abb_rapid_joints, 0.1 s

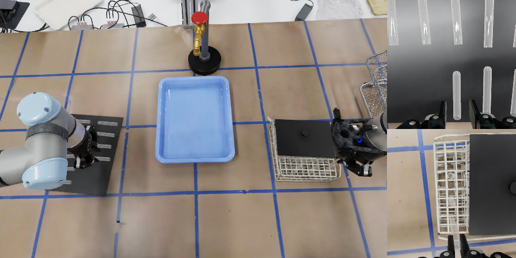R joints 65 -106 132 -117 -89 -112, 366 -395 158, 1 0 -100, 100 -6 1, 10. L joints -80 -96 -131 -42 90 -74, 433 318 52, 0 0 -100, 99 -10 0, 31. Camera 176 -17 806, 41 2 -91, -2 -100 -3
T_ROB_R: MoveAbsJ [64.9,-106.2,131.5,-116.6,-89.2,-111.8], vmax, fine, tool0;
T_ROB_R: g_MoveTo 10.4;
T_ROB_L: MoveAbsJ [-79.8,-96.5,-130.7,-42.2,90.3,-73.9], vmax, fine, tool0;
T_ROB_L: g_MoveTo 30.7;

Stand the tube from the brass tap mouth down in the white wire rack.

T_ROB_R: MoveAbsJ [64.9,-105.7,132.0,-117.4,-89.2,-111.8], vmax, fine, tool0;
T_ROB_R: g_MoveTo 0.0;
T_ROB_L: MoveAbsJ [-79.9,-97.9,-131.3,-40.1,90.3,-73.9], vmax, fine, tool0;
T_ROB_L: g_MoveTo 30.3;
